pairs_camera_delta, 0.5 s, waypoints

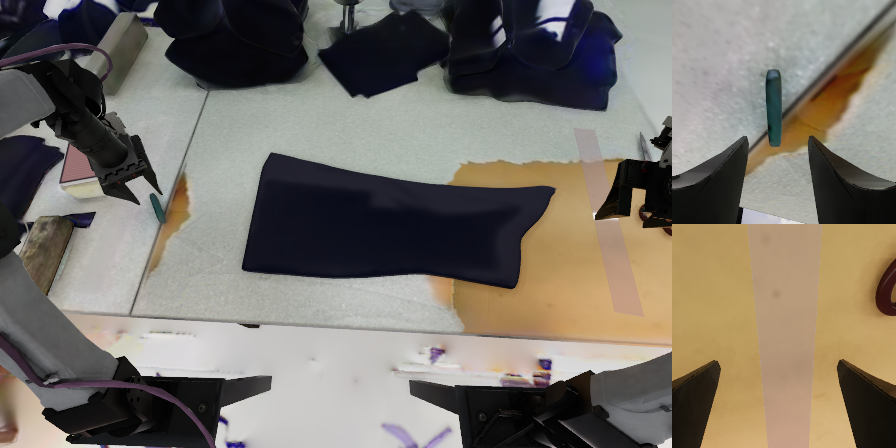R 573 -14 573, 8 9 99, 98 17 -9, 87. L -400 -66 608, -4 37 93, 85 -47 23, 44. Camera 568, -1 -44 -90

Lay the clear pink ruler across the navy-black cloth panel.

R: position x=+7 y=-14 z=-3 rotation rx=+2.8 ry=+0.4 rz=-1.2 | L: position x=+0 y=+0 z=+0 rotation rx=+0.1 ry=+0.3 rz=+0.1 grip=-1
